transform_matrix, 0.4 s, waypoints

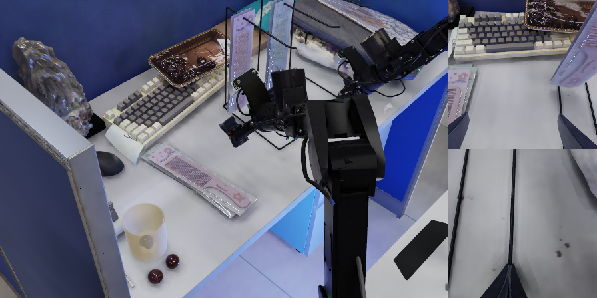R 420 -257 12, 61 10 -78, -5 -98 -17, 4. L 464 83 112, 86 1 -51, 4 -100 4, 87. Camera -135 694 843, 52 -49 -70, -69 -73 0
right matrix: 0.789 -0.053 0.613 0.420 -0.147 -0.984 0.104 -0.257 0.597 -0.172 -0.783 0.012; gripper: 0.004
left matrix: 0.513 0.036 0.857 0.464 0.049 -0.999 0.013 0.083 0.857 0.036 -0.515 0.112; gripper: 0.087

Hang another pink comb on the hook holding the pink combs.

right matrix: 0.789 -0.055 0.612 0.420 -0.147 -0.984 0.102 -0.258 0.597 -0.170 -0.784 0.012; gripper: 0.000
left matrix: 0.841 0.100 0.531 0.468 0.091 -0.995 0.045 0.171 0.533 0.010 -0.846 0.094; gripper: 0.088
